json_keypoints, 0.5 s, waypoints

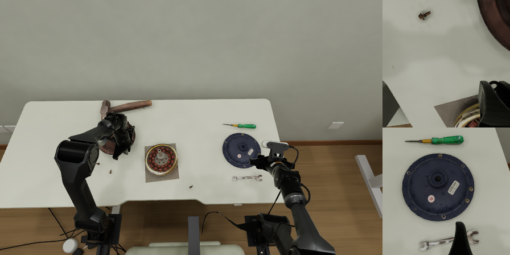R 245 -332 212, 62 -5 -78, -9 -100 -1, 57. L 316 269 100, -15 3 -99, 95 -29 -15, 10. Camera -100 -20 1048, 50 -1 -87, 1 -100 1
{"right": {"points": [169.7, -325.3, 305.3, 248.2, -293.1, 212.0, 240.9, -370.1, 211.5]}, "left": {"points": [334.3, 265.3, 218.7, 330.4, 264.7, 97.9, 302.1, 273.2, 102.4]}}

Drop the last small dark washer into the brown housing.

{"right": {"points": [169.7, -325.3, 305.3, 248.1, -292.9, 211.9, 240.8, -370.3, 211.4]}, "left": {"points": [395.1, 319.2, 162.5, 404.7, 316.7, 42.2, 380.7, 322.5, 42.7]}}
